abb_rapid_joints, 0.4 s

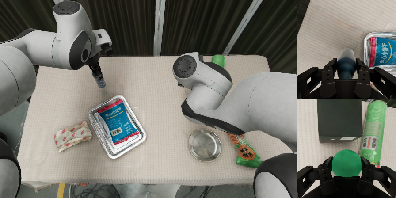R joints 1 26 10 -120 -57 149 8, 615 -173 96, 31 -31 -90, 3 -94 34, 53. L joints 17 21 -18 -113 9 132 7, 609 251 162, -1 0 -100, -85 -53 1, 38. Camera 205 12 871, 39 3 -92, 6 -100 0
T_ROB_R: MoveAbsJ [0.9,25.7,9.8,-120.3,-56.6,149.2,8.2], vmax, fine, tool0;
T_ROB_R: g_MoveTo 53.0;
T_ROB_L: MoveAbsJ [17.0,21.0,-18.3,-112.8,8.7,132.2,7.0], vmax, fine, tool0;
T_ROB_L: g_MoveTo 37.6;

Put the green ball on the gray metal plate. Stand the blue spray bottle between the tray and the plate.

T_ROB_R: MoveAbsJ [0.9,26.1,9.7,-119.6,-56.6,149.2,8.3], vmax, fine, tool0;
T_ROB_L: g_MoveTo 28.4;
